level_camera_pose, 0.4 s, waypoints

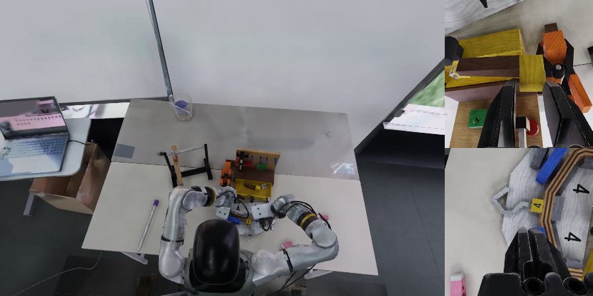R 150 1035 287, -42 90 -9, -23 -1 97, 0. L 33 1035 399, 14 87 47, -94 -3 34, 20. Camera 1136, 0 86 51, 100 0 0
R537759322458590491477499597000 L508759350514587547406497534020

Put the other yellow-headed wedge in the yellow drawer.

L520761359517586548407498536000
